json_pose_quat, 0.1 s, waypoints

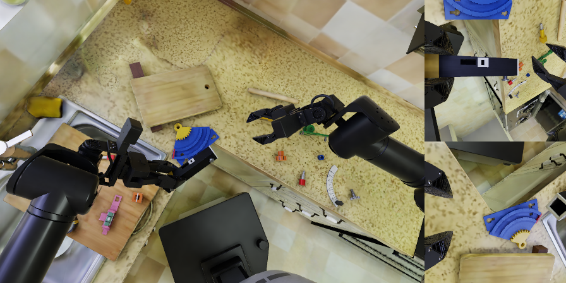R 448 -205 114, 17 43 -89, 98 4 21, 53. L 386 71 146, -39 -75 -53, -76 -7 65, 32. Camera 363 79 799, 13 -20 -97, -36 -92 14
{"right": {"position": [0.448, -0.205, 0.114], "rotation": [0.084, -0.655, -0.718, -0.222], "gripper": 0.053}, "left": {"position": [0.386, 0.071, 0.146], "rotation": [0.480, 0.730, -0.484, 0.052], "gripper": 0.032}}

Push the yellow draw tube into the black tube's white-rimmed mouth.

{"right": {"position": [0.451, -0.226, 0.107], "rotation": [0.088, -0.681, -0.693, -0.219]}, "left": {"position": [0.389, 0.069, 0.147], "rotation": [0.464, 0.728, -0.502, 0.056], "gripper": 0.000}}
